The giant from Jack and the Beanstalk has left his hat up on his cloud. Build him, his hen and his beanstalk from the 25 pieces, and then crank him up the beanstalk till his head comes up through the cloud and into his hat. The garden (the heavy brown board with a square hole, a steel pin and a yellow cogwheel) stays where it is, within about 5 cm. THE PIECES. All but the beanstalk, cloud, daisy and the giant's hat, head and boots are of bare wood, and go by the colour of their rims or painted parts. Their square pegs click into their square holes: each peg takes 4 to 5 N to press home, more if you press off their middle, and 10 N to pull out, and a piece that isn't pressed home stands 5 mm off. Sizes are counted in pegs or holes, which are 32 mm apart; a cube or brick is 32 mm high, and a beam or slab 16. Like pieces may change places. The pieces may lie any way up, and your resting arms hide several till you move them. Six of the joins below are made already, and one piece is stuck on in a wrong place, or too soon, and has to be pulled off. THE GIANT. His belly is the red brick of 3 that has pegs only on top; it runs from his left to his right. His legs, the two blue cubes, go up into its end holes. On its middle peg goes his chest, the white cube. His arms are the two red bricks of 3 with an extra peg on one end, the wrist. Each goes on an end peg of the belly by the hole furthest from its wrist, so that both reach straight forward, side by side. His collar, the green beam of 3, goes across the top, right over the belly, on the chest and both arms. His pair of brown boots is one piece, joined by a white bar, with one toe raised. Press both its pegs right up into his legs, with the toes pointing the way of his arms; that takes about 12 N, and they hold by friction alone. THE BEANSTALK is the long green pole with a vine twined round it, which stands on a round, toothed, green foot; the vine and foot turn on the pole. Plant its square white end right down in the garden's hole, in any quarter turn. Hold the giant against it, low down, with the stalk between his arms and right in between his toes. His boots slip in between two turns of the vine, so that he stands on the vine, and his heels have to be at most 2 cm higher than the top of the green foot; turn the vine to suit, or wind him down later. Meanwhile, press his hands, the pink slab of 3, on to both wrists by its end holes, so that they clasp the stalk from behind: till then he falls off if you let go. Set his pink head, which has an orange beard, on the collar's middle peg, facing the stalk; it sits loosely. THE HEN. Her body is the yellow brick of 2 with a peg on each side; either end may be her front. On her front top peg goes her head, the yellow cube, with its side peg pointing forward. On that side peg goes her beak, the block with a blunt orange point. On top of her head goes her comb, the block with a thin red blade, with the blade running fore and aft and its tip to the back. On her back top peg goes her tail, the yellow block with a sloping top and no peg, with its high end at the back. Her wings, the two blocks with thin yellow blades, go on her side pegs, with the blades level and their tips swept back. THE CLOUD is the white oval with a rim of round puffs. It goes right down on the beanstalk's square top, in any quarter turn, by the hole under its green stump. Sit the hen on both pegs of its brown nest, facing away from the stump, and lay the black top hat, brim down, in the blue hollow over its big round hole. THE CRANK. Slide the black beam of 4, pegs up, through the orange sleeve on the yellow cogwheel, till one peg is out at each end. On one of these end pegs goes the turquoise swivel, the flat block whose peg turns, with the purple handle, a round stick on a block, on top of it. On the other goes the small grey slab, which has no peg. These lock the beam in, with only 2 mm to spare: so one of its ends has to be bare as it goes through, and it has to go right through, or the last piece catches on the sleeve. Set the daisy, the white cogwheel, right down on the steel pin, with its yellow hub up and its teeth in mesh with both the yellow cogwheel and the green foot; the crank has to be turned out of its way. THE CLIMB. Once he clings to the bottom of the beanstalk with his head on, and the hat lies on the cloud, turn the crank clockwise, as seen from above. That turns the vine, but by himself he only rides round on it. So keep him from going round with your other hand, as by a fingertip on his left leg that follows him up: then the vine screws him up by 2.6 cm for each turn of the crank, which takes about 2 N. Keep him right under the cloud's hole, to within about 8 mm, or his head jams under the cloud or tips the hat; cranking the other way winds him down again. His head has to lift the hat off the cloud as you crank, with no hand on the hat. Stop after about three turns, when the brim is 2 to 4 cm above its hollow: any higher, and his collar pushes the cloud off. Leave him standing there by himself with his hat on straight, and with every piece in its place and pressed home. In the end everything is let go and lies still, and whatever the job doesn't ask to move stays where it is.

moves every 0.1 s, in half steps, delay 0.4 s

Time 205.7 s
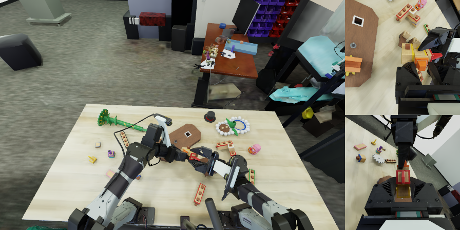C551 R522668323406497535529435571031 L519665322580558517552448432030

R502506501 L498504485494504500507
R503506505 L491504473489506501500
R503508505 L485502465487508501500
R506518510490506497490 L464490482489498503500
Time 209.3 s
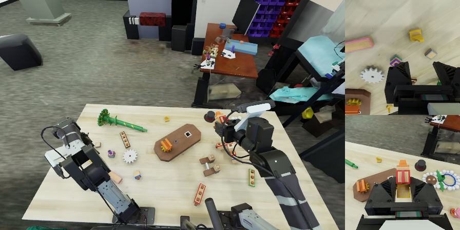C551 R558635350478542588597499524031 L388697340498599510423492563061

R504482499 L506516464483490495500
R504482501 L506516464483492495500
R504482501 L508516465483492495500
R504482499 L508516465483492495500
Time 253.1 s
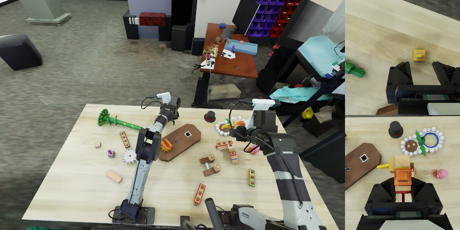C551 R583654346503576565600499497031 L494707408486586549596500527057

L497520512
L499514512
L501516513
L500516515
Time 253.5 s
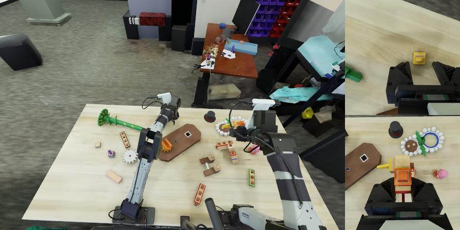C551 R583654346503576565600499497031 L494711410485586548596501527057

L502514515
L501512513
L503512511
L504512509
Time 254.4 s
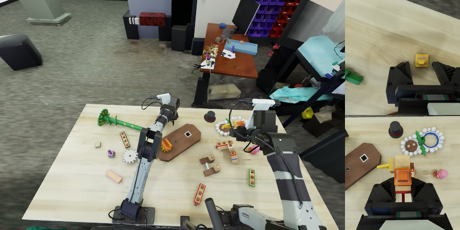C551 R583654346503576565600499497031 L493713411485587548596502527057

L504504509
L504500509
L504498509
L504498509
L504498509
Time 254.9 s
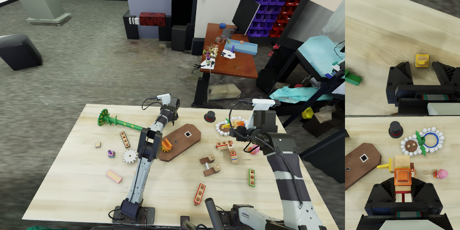C551 R583654346503576565600499497031 L493714411485587547596502527057

L504498509
L504498509
L504498509
L504500507
L504500507
L502500507
L503500505
L503500505
L503500505
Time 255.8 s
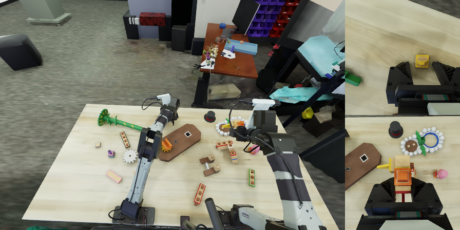C551 R583654346503576565600499497031 L493714411485587548596502527057

L503500505
L503500505
L505500505
L505500505
L505500505
L505500505
L505500504
L503500503
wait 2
L504502501
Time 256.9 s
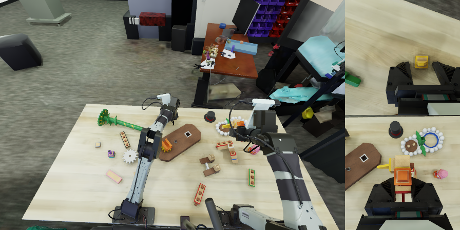C551 R583654346503576565600499497031 L493714412485586548596502527057

hold
hold
L502502499
L502502499
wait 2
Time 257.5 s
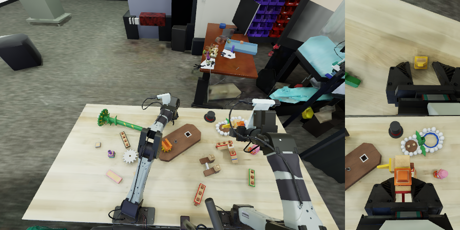C551 R583654346503576565600499497031 L493714412485586549596501527057

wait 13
L500500500500500500460
L500500500500500500460
L500500500500500500462
L500502500498500499470
L500502500500500500470
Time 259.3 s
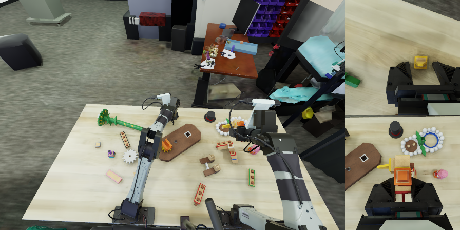C551 R583654346503576565600499497031 L494714412485586548596501527047

L500500500500500500470
hold
hold
hold
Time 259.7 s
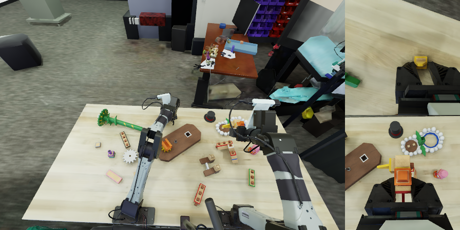C551 R583654346503576565600499497031 L494714412486586548596501527030

hold
R489504509503490497490 L500490500
R478506519505482495490 L501478498
R436492557527450487490 L507456483492508498490
R394482591545420479490 L515438469487516496490
R369492590551404473490 L523410455486530492490
R366492579554404470490 L526394443488542490490
R369498561555408466490 L524376415490552491490
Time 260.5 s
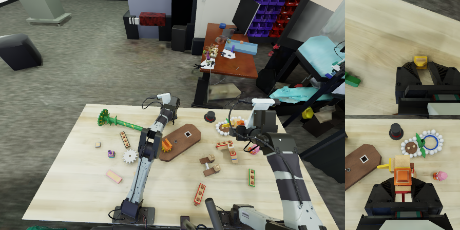C551 R582653348502574567600497500031 L494712412486587548596501527030

R369500546558410464490 L517338401497558489490
R369502530560412463490 L515316388503562488490
R370500518562414463490 L515314386510564486490
R370500503566418464490 L513342373510566488490
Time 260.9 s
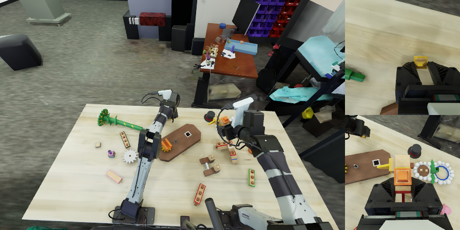C551 R565655359480561576591482538031 L497705407495591542599500513030

R371500493569420467490 L512370362505566489490
R375502478571422468490 L510390353507566490490
R379500466575424469490 L509396349510566488490
R384498453578426472490 L510404339512568487490
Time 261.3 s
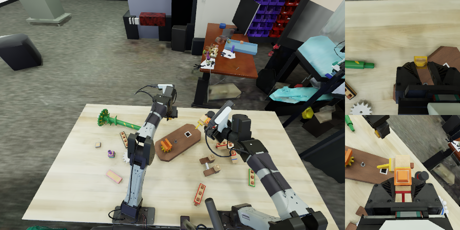C551 R547658362457548576563455564031 L498681391511590541599494485030

R388498442580426473490 L512402339517568484490
R396500427584430476490 L511414333521568483490
R400498418585432478490 L513426329521568483490
R410504404586434481490 L510440330525566484490
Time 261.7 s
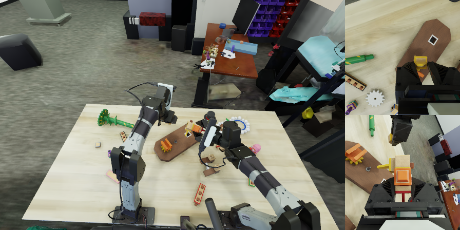C551 R530661358436534569530428563031 L498666370526589537590491457030

R417506396586438483490 L508446336529562485490
R434520396577446484490 L504466360530552488490
R444532397566452485490 L501478384532544490490
R462534421549464489490 L504504418523532492490
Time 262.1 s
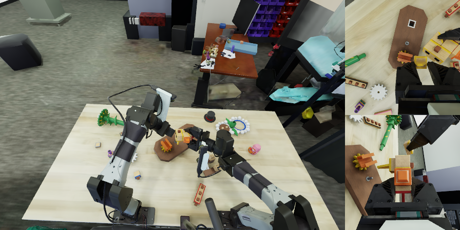C551 R515663348419521554502408538031 L498655346542584533572491431030

R476534439534474491490 L507524446514522494490
R486522463521484493490 L512526470508514494490
R492516475512490495490 L514520485506510493490
R495514482505492497490 L516500494508508492490
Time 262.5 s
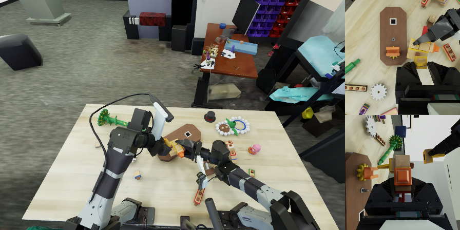C551 R505667334408513537488401504031 L496651325553579533553499415030

R496516484502492499490 L514488496509508490490
R498518485501494498490 L514480494511506491490
R498520485499494498490 L514480494511506491490
R498522485497494497490 L515480492509506490490
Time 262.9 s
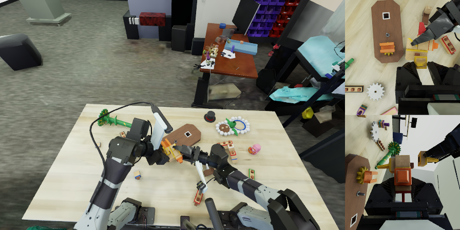C551 R503669330406511532485401492031 L495658320553580529549499413030

R498524485497494497490 L512482493509506490490
R498522485497494497490 L512482493508506492490
R499522487497496497490 L515482492508506492490
R499524487497496497490 L515482492508506492490
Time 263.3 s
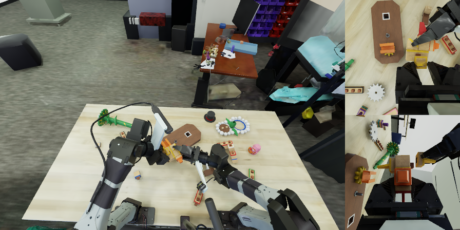C551 R503668329406510532486402490031 L495658320553579529549500413030

R499524487495496496490 L512482493508504492490
R499524487495496496490 L512482493507504491490
R499524487495496496490 L512482493509504490490
R499524487495496496490 L512482493508504492490
R499524487495496496490 L512482493507504491490
R499522487497496497490 L512482493507504491490
R499516489 L512482493507504491490
R498510493 L513484491507504491490
R497504495 L512482493507504491490
R497504495 L512484493507504491490
R497504495 L512484493507504491490
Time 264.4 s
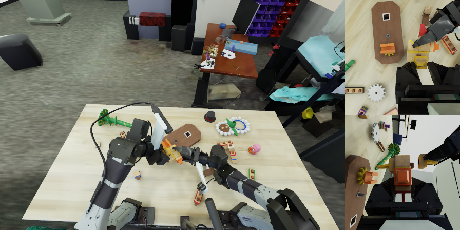C551 R503670328406511531485402491031 L495658320553579530549500413030

R497504497 L513482491507504491490
R499504498 L513482491507504491490
R499504498 L512482493507504491490
R499504498 L512484493507504491490
L513484491507504491490
L512488493507506491490
L514492494507506491490
L516498496507506491490
L518502497507508491490
L519502497509508490490
L519496497509508490490
L519494497509508490490
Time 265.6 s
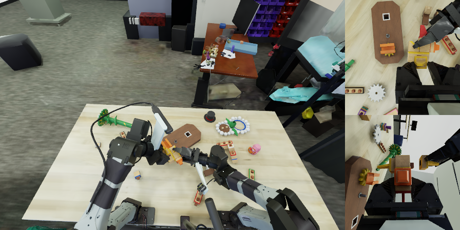C551 R502671328405512530485402491031 L495659320553579529548500413030

L519490497511508491490
L520488495511508491490
L519488493509508490490
L517484492509506490490
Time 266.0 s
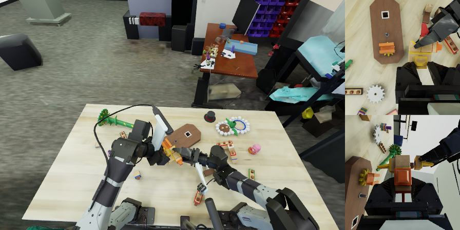C551 R502671328405512530485402491031 L496662321553580528548499412030

L515482492509506490490
L513482489509506490490
L513484489507506490490
L515484490507506491490
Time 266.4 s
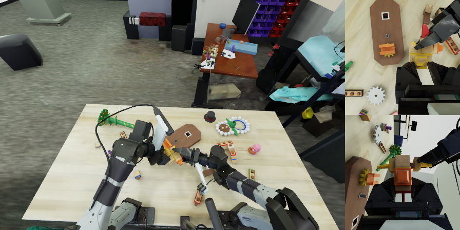C551 R502671328405512530485402491031 L496663322554579529548500412030

L515484492507506491490
L515484492507506491490
L515484492507506491490
L513484491507506491490
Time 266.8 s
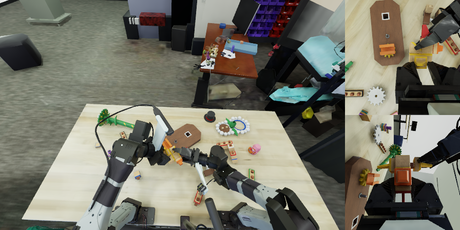C551 R502671328405512530485402491031 L496663322554579529547500412030

L513484491507506491490
L515484492507506491490
L515484492507506491490
L515484492507506491490
L513484491507506491490
L513484491507506491490
L512484493507506491490
L512486493507504491490
L510488493506504493490
L510488494506504493490
L510488494506504493490
L510488494506504493490
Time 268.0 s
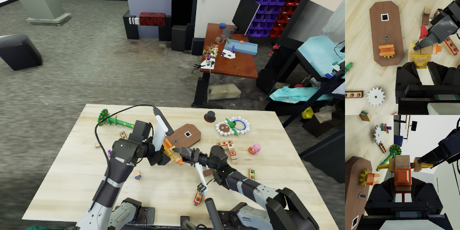C551 R502671328405512530485402491031 L497662321555578529547500412030

L510488494506504493490
L510490493506504493490
L510492493504504495490
L508496492501504496490
L507500496
L507502496
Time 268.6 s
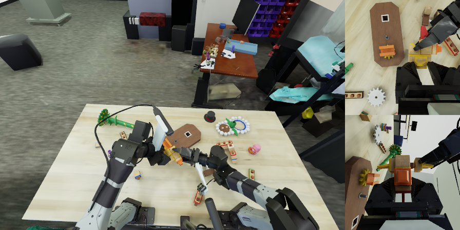C551 R502671328405512530485402491031 L497662321555578530547500412030

L507502496
L507502496
L507498496
L507498498
L507496498
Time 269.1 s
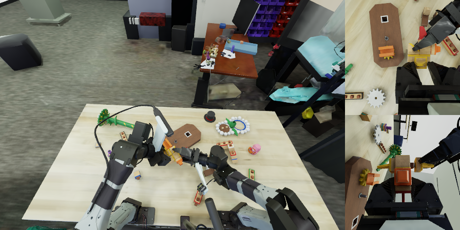C551 R502671328405512530485402491031 L497662321556578529546501411030

L507496498
L505496497
L505496497
L505496497
L507496498
L505496497
L505496497
L505498497
L505498497
L505498497
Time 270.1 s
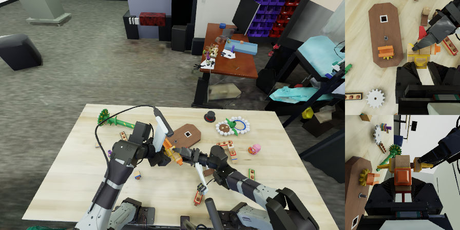C551 R502671328405512530485402491031 L498662321556578529546500411030

L505496497
L505496497
L505496497
L505496497
L505496497
L503496497
L502496499
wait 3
L500500500
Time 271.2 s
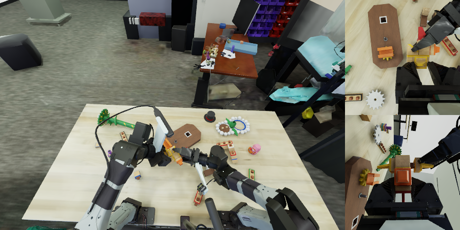C551 R502671328405512530485402491031 L498662320557577529545500411030

L500502500498500499490
L500504500
L502506501496500501490
L502510501
L501510502
L501514502493500502490
L501516504493500502490
L501516504493500502490
L501516502493500502490
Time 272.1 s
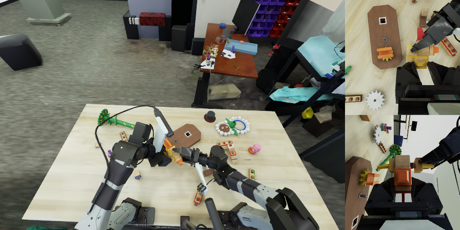C551 R502671328405512530485402491031 L499662320558577529545500410030

L499516502493500502490
L499516502493500502490
L499516502493500502490
L499514502493500502490
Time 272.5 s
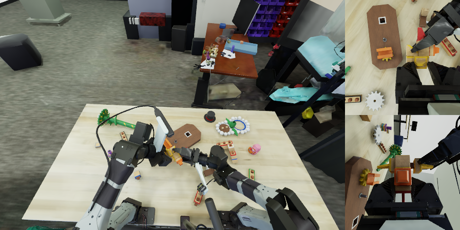C551 R502671328405512530485402491031 L499663320558577528544499410030

L499514502493500502490
R500494500 L500512500493500502490
R500492500 L498510499
R500492500 L498510499
R500492500 L498510499
R500492500 L498510499
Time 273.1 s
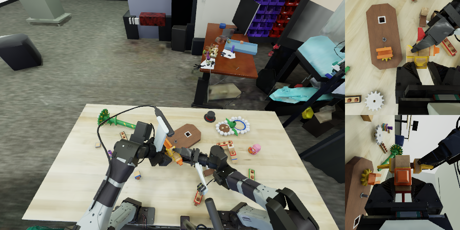C551 R503672328406513530484402492031 L499663321557577527544499410030

R500492500 L498510499
R500492500 L498510499
R498490499 L499508498
R498490499 L499506498
R498488499 L499504498
R498488499 L499504498
R498486499 L497504497
R498486499 L497504497
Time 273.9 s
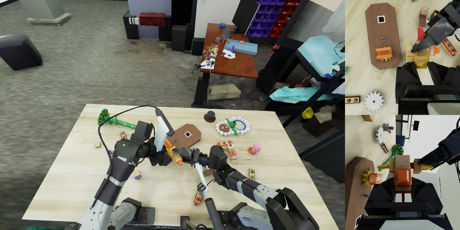C551 R503673328406514530483402493031 L499664321557578526544498410030

R498486499 L497504497
R498486499 L499504496
R498486499 L499504496
R498486499 L499504496
R498486499 L497504497
R498486499 L497504497
R498488499 L497504497
R498488499 L497504497
R498488499 L497504497
R498488499 L499496498
R498488499 L499488498500500500490
R498488499 L497482495
R498490499 L496478493
R499496498 L497478497
L498478501502500499490
R501508498 L496486499
R501512498493500496490 L495492496504498499490
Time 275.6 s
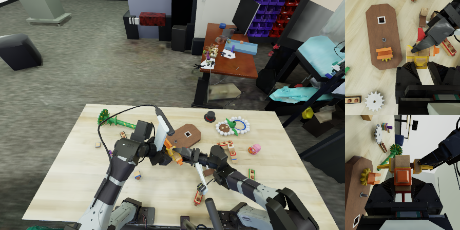C551 R503671328406512530484402491031 L499663321558577526544498410030

R501512498493500496490 L493496494
R501512498493500496490 L492498492502496499490
R501514498493500496490 L494500492
R502514501493500496490 L493500494
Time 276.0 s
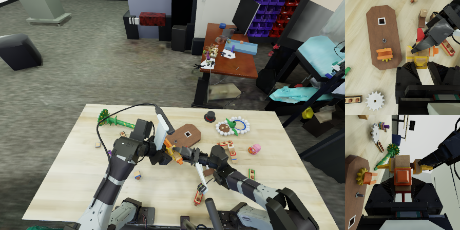C551 R502670328405510530486402488031 L499661321558577526544498410030

R501514502493502496490 L495500496
R501512502493502496490 L494500498
R501514502493502496490 L494500498
R501514502493502496490 L494500498
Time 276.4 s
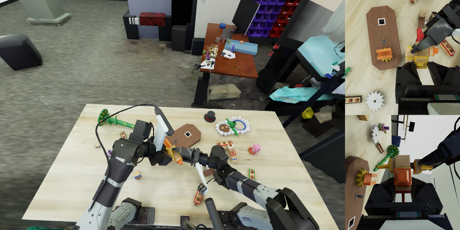C551 R502670327405510529486402488031 L499661320558577527543499410030

R501512502493502496490 L494500498
R501514502493502496490 L494500498
R501514502493502496490 L494500498
R501514502493502496490 L494500498
R503514505493504496490 L494500498
R503514505493504496490 L496502501
R503514505493504496490
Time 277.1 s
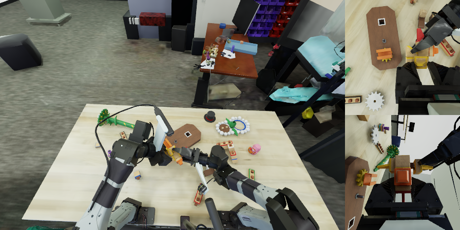C551 R502669327405510529486402488031 L499661320559576527544499410030

R503514505493504496490
R503514505493504496490
R503514505493504496490
R503514505493504496490
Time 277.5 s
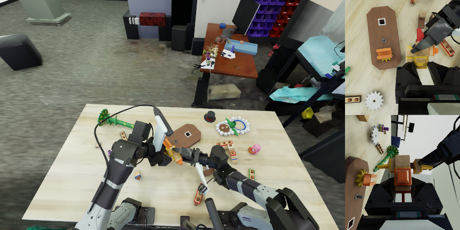C551 R502669327405510528487402488031 L499661320559576528544498410030

R503514505493504496490
R503512505495504496490
R503512505495504496490
R503510505495504496490
R505512504495502496490
R505510504
R505510504
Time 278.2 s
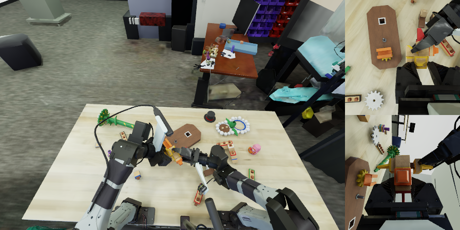C551 R502670327405510528486402489031 L499661320558576528545498411030

R503510503
R504510501 L499496498504498501490
R505510504 L499496498506496502490
R505510504 L499496496508496502490
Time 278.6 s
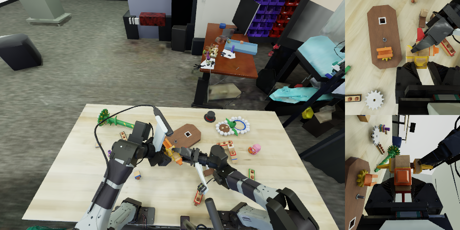C551 R502670327405511528486402489031 L498661320558577528545499411030

R506512502 L501494498510496503490
R506516502 L501496498508496502490
R505516504495504496490
R507516504495504496490
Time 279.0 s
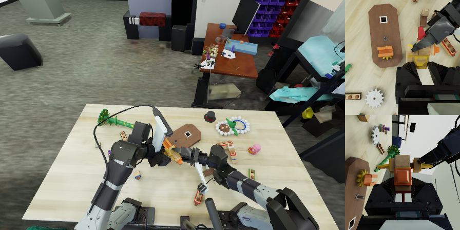C551 R502669327405511528486402489031 L498661320557577530547500412030

R507518506495504496490
R507518506495506496490
R507518506495504496490
R509518507495506496490
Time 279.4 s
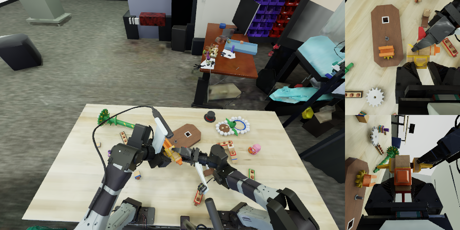C551 R501669327404510528486402489031 L498661319556576533548502412030

R509518507495506496490
R507518506495504496490
R509518507495504496490
R507520506495504496490
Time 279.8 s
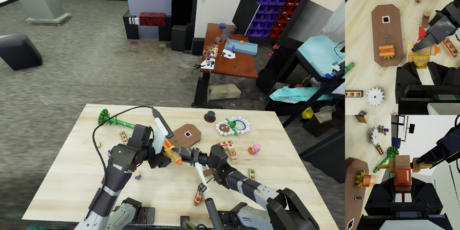C551 R501669327404510527486402489031 L497661319555577533549503413030

R507520506495504496490
R507520504495504496490
R507520506495504496490
R507520504495504496490
R507520504495504496490
R507522504493504496490
R507522504493504496490
R507522504493504496490
R507522504493504496490
R507522504493504496490
R505522504493504496490
R506522502493504496490
R504520501493502496490
R504520501495502496490
R504522499493502496490
R504520499495502496490 L501494498
R504520499495502496490 L501488498
R504520499493502496490 L499484496
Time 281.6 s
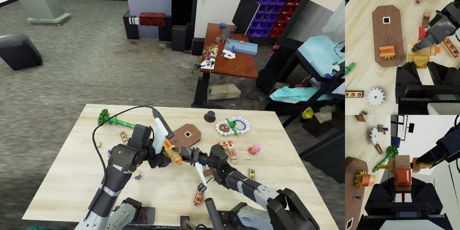C551 R501668327405510528486402488031 L498661320555576534549504413030

R504520499493502496490 L499478496502500501490
R502520499495502496490 L499478496
R502520499495502496490 L501482496
R503520497495500496490 L503488497
R503520497495500496490 L503492497
R503520497495500496490 L501492496
R502520494495500496490 L501492498
R503520497495500496490 L501492498
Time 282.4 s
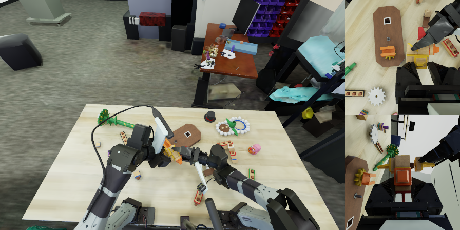C551 R502668328405510530486402488031 L497659320555576534549504413030

R503520497495500496490 L501492496
R503520497495500496490 L501492496
R502520494495498496490 L501492498
R502520494495498496490 L501492496
R502520494495498496490 L501492496
R502520494494498498490 L501492496
R502520494493498496490 L501492496
R502520494495498496490 L501492496
R502520494494498498490 L501492496
R502518494494498498490 L501492498
R502518494494498498490 L500492500
R502518494494498498490 L500492500
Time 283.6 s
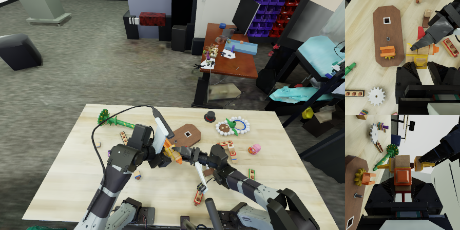C551 R502669328405510530486402488031 L498659319555576534548504413030

R502518494494498498490 L500494500
R502518494494498498490 L500494500
R502518494 L501494502
R501516496 L501496502
